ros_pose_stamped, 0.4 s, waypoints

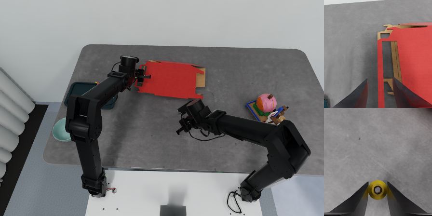R 300 -53 54, 44 36 -82, 63 -78 0, 21. L 528 189 127, 75 -8 -65, -11 -99 -1, 28. Camera -137 34 872, 53 2 -85, 3 -100 -1
right_pose: {position: {x: 0.3005, y: -0.0529, z: 0.0539}, orientation: {x: -0.900, y: -0.317, z: -0.280, w: 0.101}}
right_gripper: {position: 0.0210}
left_pose: {position: {x: 0.5279, y: 0.1894, z: 0.1267}, orientation: {x: 0.908, y: -0.052, z: 0.415, w: 0.020}}
left_gripper: {position: 0.0285}

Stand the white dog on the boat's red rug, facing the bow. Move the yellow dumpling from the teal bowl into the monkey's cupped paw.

right_pose: {position: {x: 0.2461, y: -0.1873, z: 0.1123}, orientation: {x: -0.919, y: -0.301, z: -0.245, w: 0.069}}
right_gripper: {position: 0.0094}
left_pose: {position: {x: 0.5279, y: 0.1894, z: 0.1265}, orientation: {x: 0.908, y: -0.052, z: 0.415, w: 0.020}}
left_gripper: {position: 0.0277}
